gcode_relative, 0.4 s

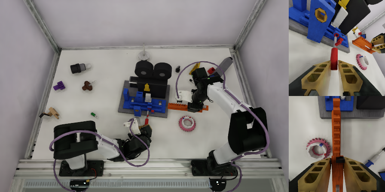R 282 -217 87, 10 17 -98, 98 -17 7, 25. L 189 5 46, 82 -38 -43, -8 -82 56, 15. Camera -159 -4 966, 49 2 -87, 0 -100 -2

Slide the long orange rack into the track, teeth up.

T1 G91 G1 X-2.5 Y4.2 Z-4.1 A-0.1 B0.8 C1.1 S0.0
T2 G91 G1 X0.0 Y0.0 Z0.0 A0.0 B0.0 C0.0 S0.0
